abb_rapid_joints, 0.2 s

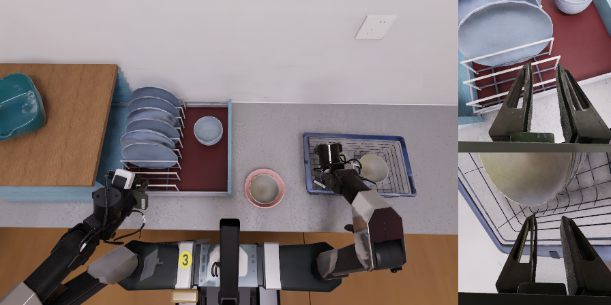R joints 7 90 -53 23 -19 125, 310 -339 146, 43 -26 -87, -74 46 -50, 19. L joints -31 53 -44 20 15 -6, 222 253 271, 80 -24 -55, -29 -96 0, 19. Camera 5 -1 1025, 38 0 -92, 1 -100 1
T_ROB_R: MoveAbsJ [7.3,90.0,-53.1,23.0,-18.7,125.4], vmax, fine, tool0;
T_ROB_R: g_MoveTo 19.3;
T_ROB_L: MoveAbsJ [-30.9,53.1,-43.9,19.5,14.8,-6.1], vmax, fine, tool0;
T_ROB_L: g_MoveTo 19.4;

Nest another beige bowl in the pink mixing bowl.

T_ROB_R: MoveAbsJ [2.8,86.8,-43.4,16.7,-19.1,126.2], vmax, fine, tool0;
T_ROB_R: g_MoveTo 19.5;
T_ROB_L: g_MoveTo 20.3;
